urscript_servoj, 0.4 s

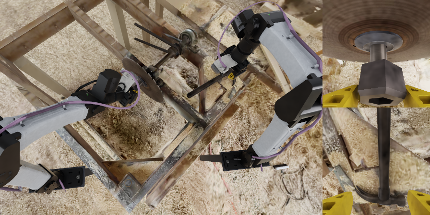R joints 8 117 108 -83 -5 -110, 376 -334 134, -6 8 -99, 89 46 -1, 58. L joints -42 106 61 -2 4 5, 345 79 66, 46 -51 -73, -74 -67 -1, 45. Camera 55 6 722, 29 -8 -96, -10 -99 5
servoj([0.1344, 2.0411, 1.8853, -1.4569, -0.0909, -1.9121]) # right
rq_move(98) # right
servoj([-0.7250, 1.8446, 1.0658, -0.0354, 0.0772, 0.0856]) # left
rq_move(134) # left

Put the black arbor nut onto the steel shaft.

servoj([-0.7282, 1.8910, 1.1082, -0.0408, 0.0695, 0.0793]) # left
rq_move(244) # left
